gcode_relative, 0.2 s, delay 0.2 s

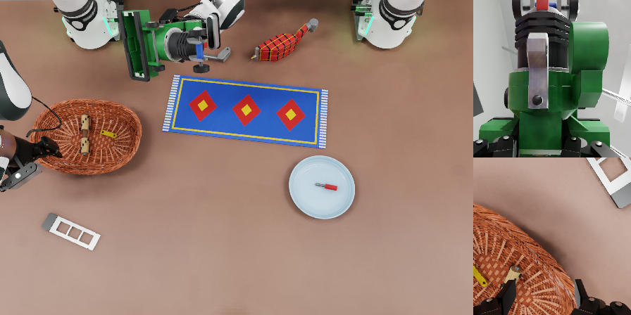R 536 -533 120, -13 11 -99, 58 -80 -16, 68. L 308 -181 356, 72 -33 61, -66 -7 75, 41. Camera 844 27 1039, -33 -2 -94, -2 100 -2

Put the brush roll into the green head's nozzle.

T1 G91 G1 X-21.3 Y4.3 Z-0.4 A0.3 B1.0 C-4.8 S67.9
T2 G91 G1 X0.0 Y0.0 Z0.0 A0.0 B0.0 C0.0 S0.9
